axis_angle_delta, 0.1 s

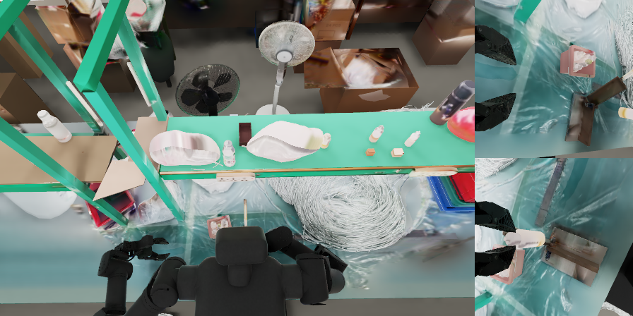R 215 -42 254, 26 12 -96, -40 92 1, 23. L 221 380 169, 18 -62 -76, -96 -26 -1, 50. Camera -106 -13 1591, 53 2 -85, -1 -100 -2

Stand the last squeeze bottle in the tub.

right position: 5.5 5.4 0.2; rotation: -0.01 -0.17 0.99 9.1; gripper: 0.0
left position: 0.0 0.0 0.0; gripper: 5.0
